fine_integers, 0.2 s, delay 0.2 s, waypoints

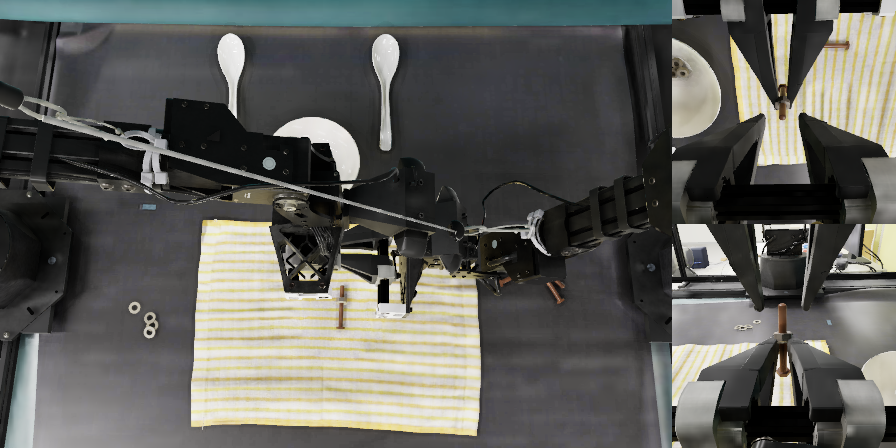R 2 26 102, -1 100 3, 100 1 -1, 4. L 2 36 143, -1 -6 -100, -100 0 1, 24. Camera -162 6 797, 27 1 -96, 2 -100 -1
155,2562,10218,-11892,-11806,-12097,432,239,3575,14340,21919,-21839,554,2417

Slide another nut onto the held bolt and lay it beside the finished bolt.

-358,1538,10139,-13283,-11805,-10597,0,-310,5988,16808,21852,-21762,683,2524
